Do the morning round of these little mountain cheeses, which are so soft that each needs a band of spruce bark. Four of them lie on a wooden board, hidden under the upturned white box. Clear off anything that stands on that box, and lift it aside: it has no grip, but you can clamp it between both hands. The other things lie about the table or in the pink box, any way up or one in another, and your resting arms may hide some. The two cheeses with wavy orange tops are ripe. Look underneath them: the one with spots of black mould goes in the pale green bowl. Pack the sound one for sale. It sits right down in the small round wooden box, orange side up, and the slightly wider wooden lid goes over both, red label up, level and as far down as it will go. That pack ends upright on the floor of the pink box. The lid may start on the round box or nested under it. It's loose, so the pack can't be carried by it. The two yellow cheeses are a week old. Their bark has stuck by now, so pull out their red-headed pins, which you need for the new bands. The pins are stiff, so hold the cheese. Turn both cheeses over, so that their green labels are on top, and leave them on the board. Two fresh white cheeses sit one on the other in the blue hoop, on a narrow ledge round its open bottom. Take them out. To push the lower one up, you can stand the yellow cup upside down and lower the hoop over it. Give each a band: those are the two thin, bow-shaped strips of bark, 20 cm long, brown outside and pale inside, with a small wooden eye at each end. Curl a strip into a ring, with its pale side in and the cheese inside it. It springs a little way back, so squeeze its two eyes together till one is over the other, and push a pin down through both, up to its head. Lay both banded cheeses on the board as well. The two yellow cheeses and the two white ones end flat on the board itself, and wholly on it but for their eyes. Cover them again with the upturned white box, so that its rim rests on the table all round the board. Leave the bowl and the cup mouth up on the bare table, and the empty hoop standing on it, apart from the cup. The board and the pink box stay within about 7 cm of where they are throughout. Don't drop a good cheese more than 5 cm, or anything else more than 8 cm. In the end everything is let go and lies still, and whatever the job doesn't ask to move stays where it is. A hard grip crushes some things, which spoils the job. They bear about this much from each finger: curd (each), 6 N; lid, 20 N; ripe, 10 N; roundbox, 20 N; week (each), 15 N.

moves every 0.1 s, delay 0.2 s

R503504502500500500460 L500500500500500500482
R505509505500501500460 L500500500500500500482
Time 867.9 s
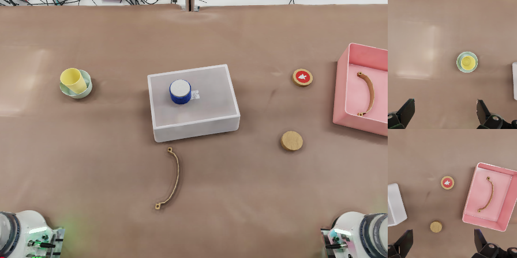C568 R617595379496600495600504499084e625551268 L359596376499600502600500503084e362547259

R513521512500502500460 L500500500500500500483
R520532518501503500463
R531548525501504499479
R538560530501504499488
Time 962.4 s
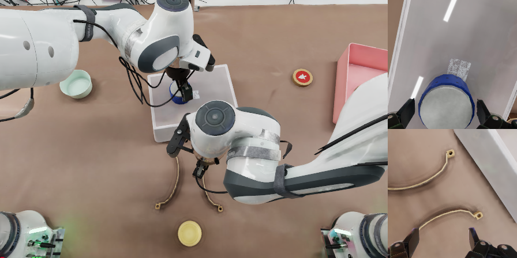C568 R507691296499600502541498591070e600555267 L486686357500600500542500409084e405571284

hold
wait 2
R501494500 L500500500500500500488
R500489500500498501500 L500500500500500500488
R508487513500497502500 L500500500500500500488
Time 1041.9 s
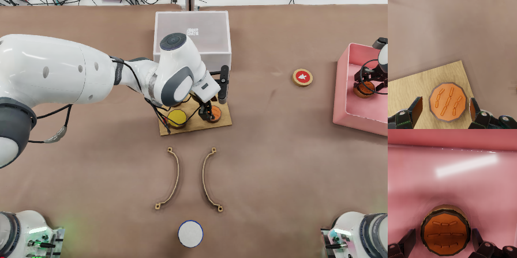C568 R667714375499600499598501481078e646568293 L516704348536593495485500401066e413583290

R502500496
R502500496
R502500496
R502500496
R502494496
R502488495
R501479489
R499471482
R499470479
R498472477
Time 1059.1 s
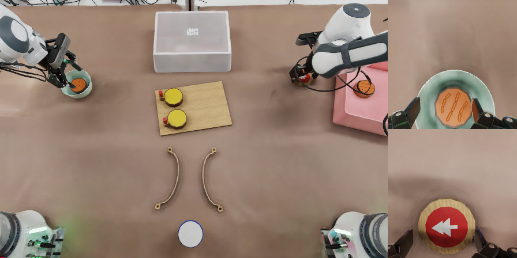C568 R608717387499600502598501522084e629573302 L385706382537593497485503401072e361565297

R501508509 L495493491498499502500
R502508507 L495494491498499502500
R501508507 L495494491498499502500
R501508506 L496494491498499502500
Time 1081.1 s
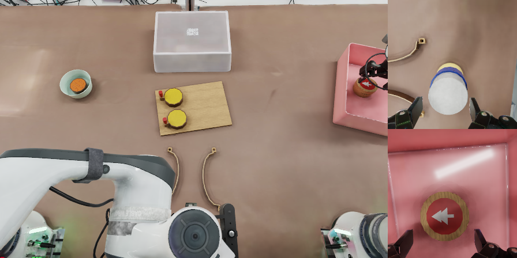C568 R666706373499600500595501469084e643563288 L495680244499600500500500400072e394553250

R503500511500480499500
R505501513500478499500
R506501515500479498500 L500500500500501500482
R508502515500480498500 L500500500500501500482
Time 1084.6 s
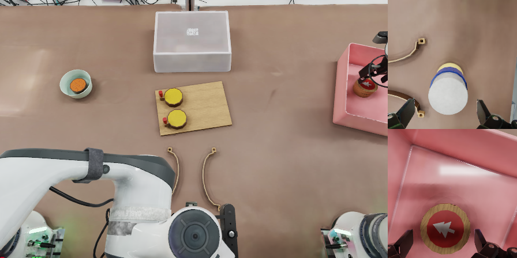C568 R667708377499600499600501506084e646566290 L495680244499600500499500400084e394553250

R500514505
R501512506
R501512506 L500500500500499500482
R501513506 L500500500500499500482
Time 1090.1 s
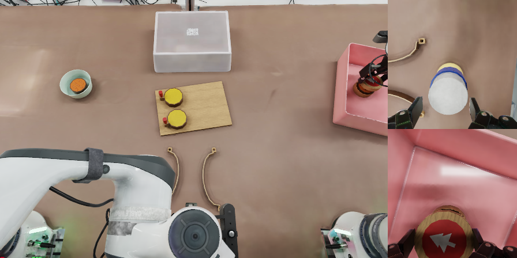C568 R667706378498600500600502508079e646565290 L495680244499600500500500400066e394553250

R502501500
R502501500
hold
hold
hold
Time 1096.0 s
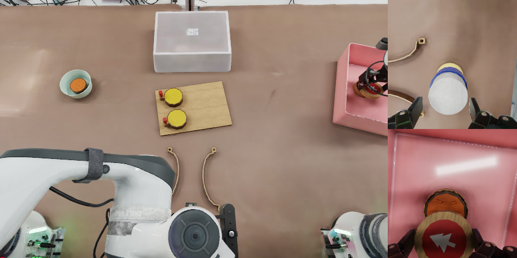C568 R666708370501600499599499489078e643563287 L495680244499600500500500400066e394553250

R501500504498498501500 L500500500500500500519
R501500508497496501500 L500500500500500500519
R502500515496492502500 L500500500500500500518
R502502521495489503500 L500500500500500500507
R501503525495487504500
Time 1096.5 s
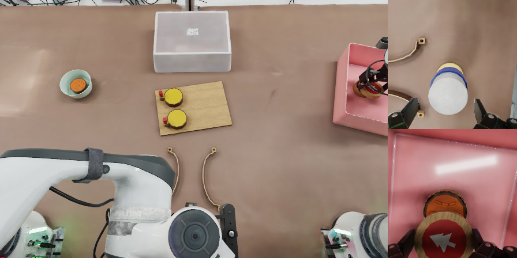C568 R667708371501600498599499490078e644563288 L495680244499600500500500400081e394553250

R500504527495487504500
R499508522496489504500 L500500500500500500482
R498512517497492503500 L500500500500500500482
R498514509498494502500 L500500500500500500482
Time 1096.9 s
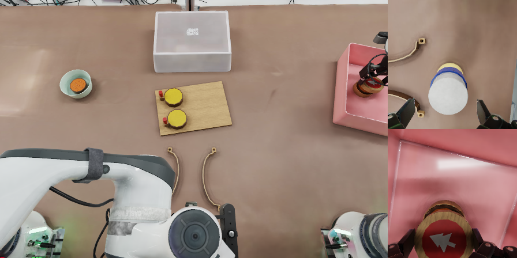C568 R668708378499600492600501500078e646567293 L495680244499600500500500400084e394553250

R497513504499496502500
R496508502499496502500
R496503502500497502500
R496500500500497502500
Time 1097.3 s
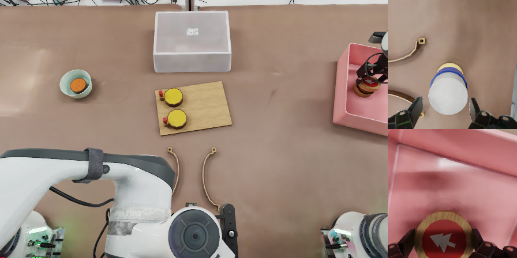C568 R669712379499600490600501503078e647571296 L495680244499600500500500400066e394553250

R496499497500497502500
R496499493500497502500
R496499490500497502500
R496500489501497502500
R495500488502497502500
R496500489504497501500
R496499489505498501500
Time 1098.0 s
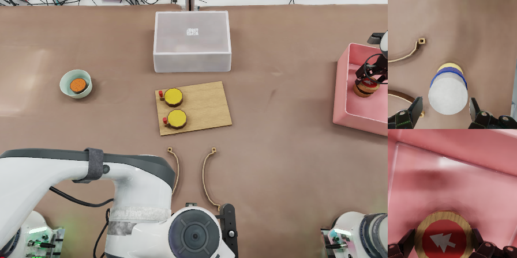C568 R669713379499599490600502503079e647571297 L495680244499600500500500400066e394553250

R496499488506498501500
R497497487506498501500
R498498487506498501500
R498497486506498501500
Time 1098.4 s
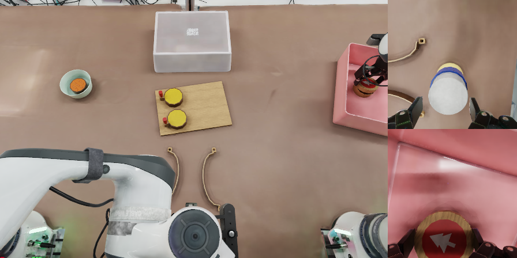C568 R668714379499600494600501504079e647571296 L495680244499600500500500400066e394553250

R498498486506498501500
R498498485506498501500
R498499484506498501500
R498499484506498501500
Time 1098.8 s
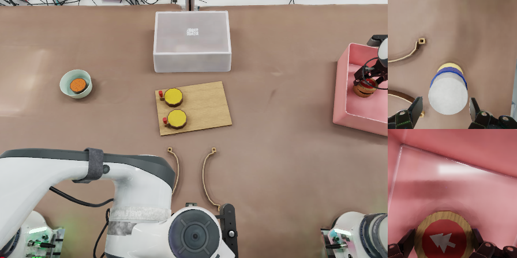C568 R668714380500600499600500504079e647569295 L495680244499600500500500400066e394553250

R498500483506498501500
R498500483506498501500
R498500482505498501500
R498501482505498501500
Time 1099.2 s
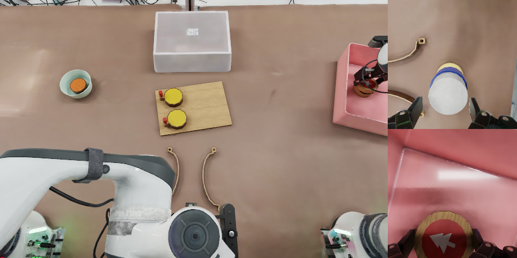C568 R668714380501600505600499504079e647568294 L495680244499600500500500400066e394553250

R498501481504498501500
R498502481504498501500
R498502481503498501500
R498502481501498502500
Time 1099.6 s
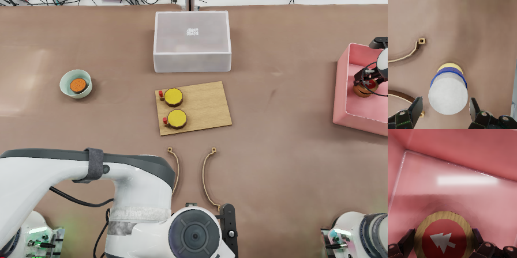C568 R668714380501600509600498504079e647568293 L495680244499600500500500400066e394553250

R498502481
R498502481
R498502481
R498502481
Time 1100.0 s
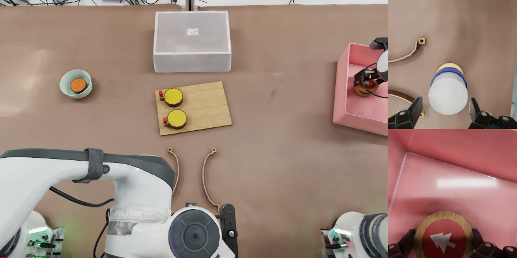C568 R668714380501599512600498504079e647567292 L495680244499600500500500400066e394553250

R498500483
R497499487
R496499490
R496499492
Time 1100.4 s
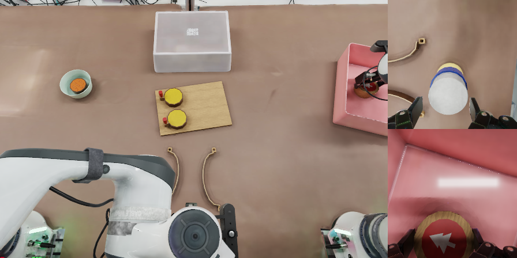C568 R668714377500599511600499506079e648567291 L495680244499600500500500400066e394553250

R495499493
R495499493
R495499493
R495499493
R495499493
R496499493
R496499495
R497499497
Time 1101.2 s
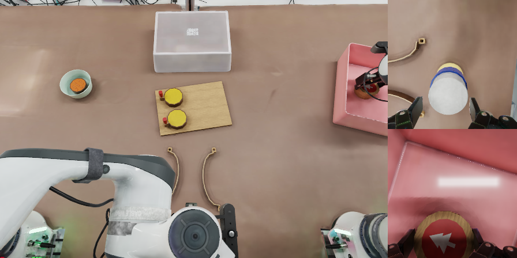C568 R668714376500599511600499506079e648567291 L495680244499600500500500400066e394553250

R498499500
R498499501
R498499501
R498499502
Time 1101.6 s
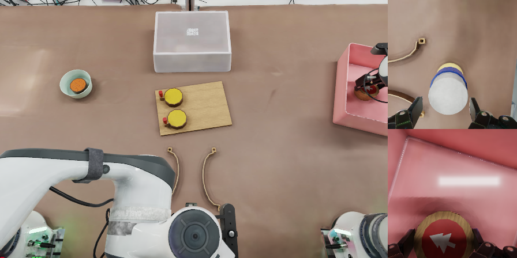C568 R668714375500599511600499506079e648566290 L495680244499600500500500400066e394553250

R498499502
R498499502
R498499502
R498499502
R498499502
R498499502
R498499502501500500506
R498499502501500500506
R499499502501500500506
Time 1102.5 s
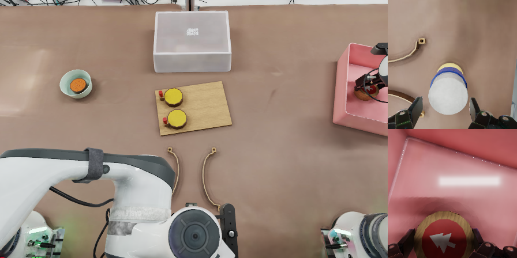C568 R668714375500599511600500505079e648566290 L495680244499600500500500400066e394553250

R501497503
R503496506
R504495507
R504495507
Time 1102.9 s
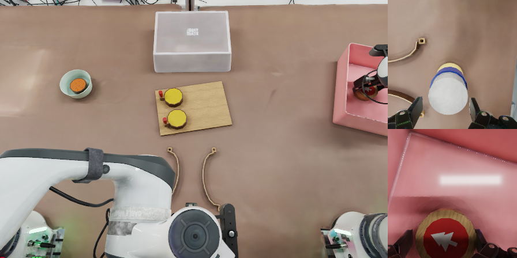C568 R666715373499600510600501506084e648566290 L495680244499600500500500400066e394553250

R504495507
R504495507
R504495507
R504494502
R503494497
R503489491
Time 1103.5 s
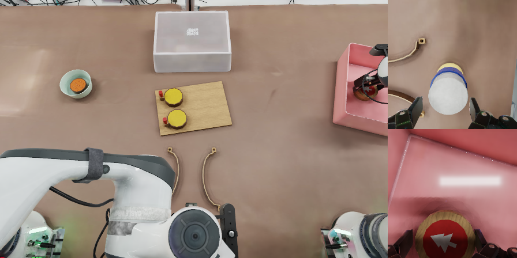C568 R667715374499599511600500506084e648566290 L495680244499600500500500400066e394553250

R501485486
R500480483
R500477483
R499479485
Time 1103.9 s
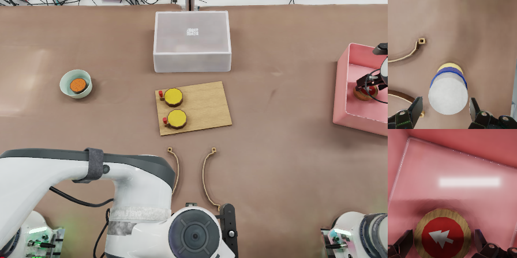C568 R668712373499599512600500505084e647564288 L495680244499600500500500400066e394553250

R499483487
R498490490
R498495492
R498499494
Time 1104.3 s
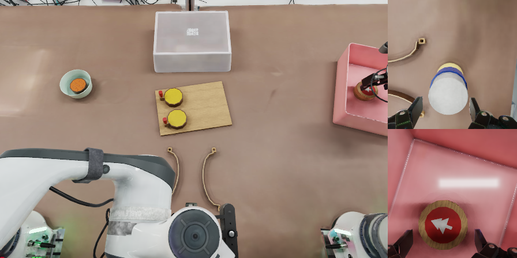C568 R668707371500599513600499505084e645561283 L495680244499600500500500400066e394553250

R498500495
R499500496
R499499496
R499499496
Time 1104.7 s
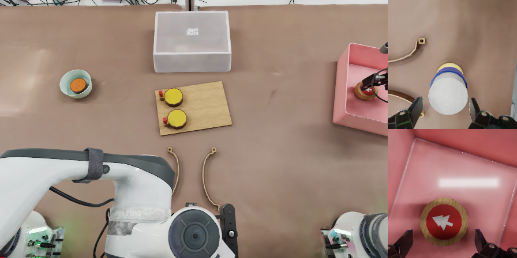C568 R668706370500599513600499505084e645560282 L495680244499600500500500400066e394553250

R499499496
R499499496
R499499496
R499499497
R499499498
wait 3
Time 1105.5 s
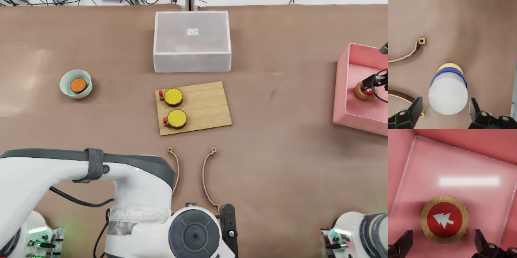C568 R668706369500599512600500505084e645560282 L495680244499600500500500400066e394553250

R500493499 L500504500500500500518
R500487500 L500507500500500500518
R500484500 L500513499500500500518
R501484500 L501517500500500500507
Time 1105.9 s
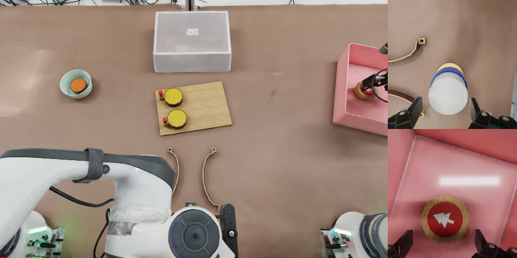C568 R667706369499599512600500505084e645559282 L495680244499600500500500400072e394553250

R501488500 L502516500
R501493499 L502516500
R500498499 L503514500
L503513500
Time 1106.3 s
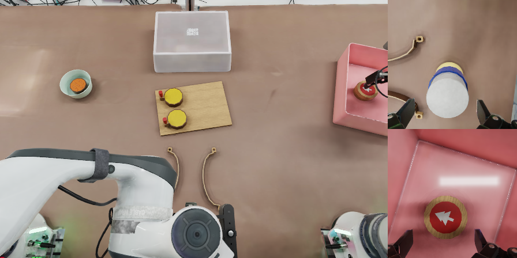C568 R668701369500599512600500505084e643558279 L494684243497600499499499400084e397554251

L502511500
L502511500
L502510500
L502508499
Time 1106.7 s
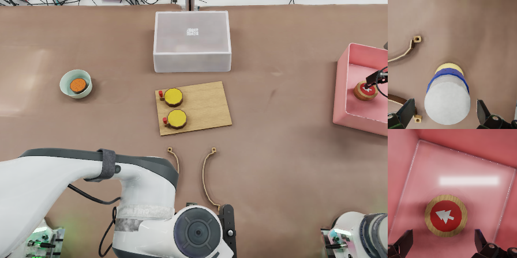C568 R667701369500599511600500505084e643557279 L494687244497600499499499400084e398555252

L501506499
L501504499
L501502500
L501502500
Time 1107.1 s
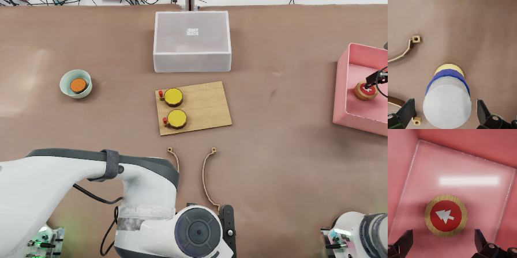C568 R667701369500599511600500505084e643557279 L494689244497600499498499400084e399555253

L501502500
L501502500
L501502500
L500502499
L499502499
L498502500
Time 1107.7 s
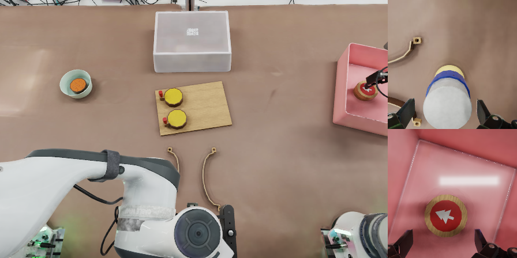C568 R667701369500599511600500505084e643557279 L495689244498600499499499400084e399555253

L498501501
L498501501
hold
hold
